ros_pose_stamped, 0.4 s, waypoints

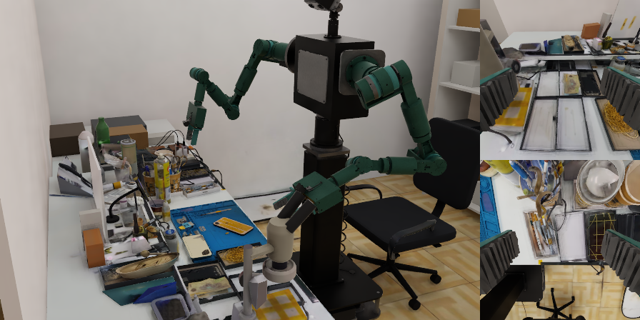R 422 -405 236, 23 2 -97, -1 -100 -3, 80. L 361 479 268, 93 2 -37, 2 -100 -1, 80. Camera 937 1680 915, -32 -88 -34, -94 34 0
right_pose: {position: {x: 0.4224, y: -0.4051, z: 0.2357}, orientation: {x: -0.993, y: 0.004, z: -0.114, w: 0.013}}
right_gripper: {position: 0.0800}
left_pose: {position: {x: 0.3613, y: 0.4791, z: 0.2682}, orientation: {x: -0.829, y: -0.003, z: -0.559, w: 0.009}}
left_gripper: {position: 0.0800}

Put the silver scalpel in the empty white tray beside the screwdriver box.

right_pose: {position: {x: 0.4060, y: -0.3035, z: 0.1857}, orientation: {x: -0.993, y: 0.013, z: -0.119, w: 0.014}}
right_gripper: {position: 0.0659}
